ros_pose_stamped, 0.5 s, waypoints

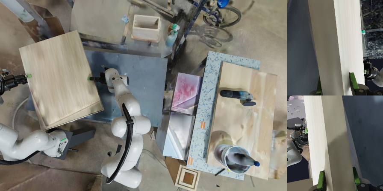R 548 154 94, -14 95 -28, 17 -26 -95, 42. L 445 646 92, 65 -69 -31, 18 -26 95, 42. Camera 368 -353 1287, 13 3 -99, 25 -97 0
right_pose: {position: {x: 0.5478, y: 0.1543, z: 0.0936}, orientation: {x: -0.794, y: -0.108, z: 0.005, w: 0.599}}
right_gripper: {position: 0.0417}
left_pose: {position: {x: 0.4452, y: 0.6456, z: 0.0917}, orientation: {x: 0.759, y: 0.282, z: 0.229, w: 0.540}}
left_gripper: {position: 0.0417}

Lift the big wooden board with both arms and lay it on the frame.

right_pose: {position: {x: 0.5762, y: 0.1657, z: 0.0737}, orientation: {x: -0.784, y: -0.148, z: 0.036, w: 0.601}}
right_gripper: {position: 0.0021}
left_pose: {position: {x: 0.4247, y: 0.6413, z: 0.0759}, orientation: {x: 0.743, y: 0.320, z: 0.261, w: 0.528}}
left_gripper: {position: 0.0017}
